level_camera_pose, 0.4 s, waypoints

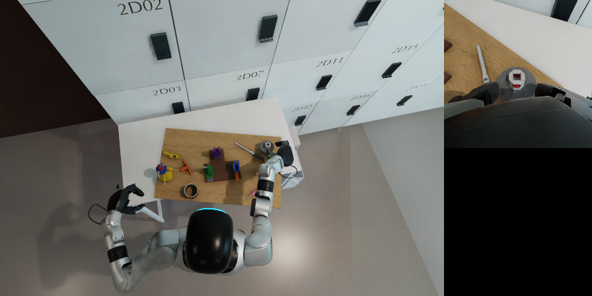R 233 1095 427, -45 64 62, 80 -2 60, 41, tips -28 60 137, -29 109 128, -55 42 57. L -293 1046 191, 82 56 14, -15 -3 99, 28, tips 26 63 128, 31 101 127, 56 43 50. Camera 1181, 1 93 36, 100 -1 0
R558774357455564562580498560041t500500500i500500500m500500500 L427762298582556514485497599028t500500500i500500500m500500500

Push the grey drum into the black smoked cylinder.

R555779361455565562580498560037 L427762298582556514485497599034i500499500
